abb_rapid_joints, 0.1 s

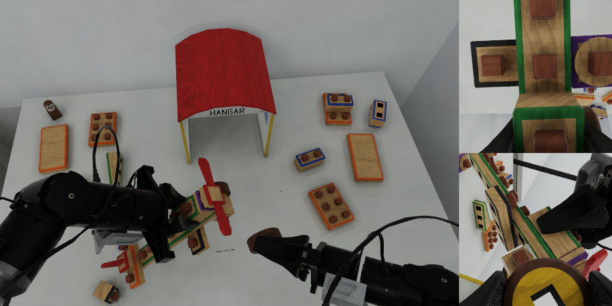R joints 38 51 -22 -66 -25 -44, 171 -37 248, 45 86 -23, -9 30 95, 51. L joints -23 75 -58 -36 57 -107, 243 80 229, 15 -62 -77, 98 20 3, 31. Camera 31 36 772, 50 -6 -86, -11 -99 0
T_ROB_R: MoveAbsJ [38.4,51.5,-22.3,-66.1,-25.5,-44.4], vmax, fine, tool0;
T_ROB_R: g_MoveTo 51.2;
T_ROB_L: MoveAbsJ [-22.7,75.0,-58.1,-35.9,56.5,-106.9], vmax, fine, tool0;
T_ROB_L: g_MoveTo 31.3;

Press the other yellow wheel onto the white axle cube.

T_ROB_R: MoveAbsJ [37.9,54.6,-22.1,-64.6,-24.3,-44.7], vmax, fine, tool0;
T_ROB_R: g_MoveTo 11.1;
T_ROB_L: MoveAbsJ [-22.8,75.8,-57.6,-37.8,58.6,-107.6], vmax, fine, tool0;
T_ROB_L: g_MoveTo 0.0;
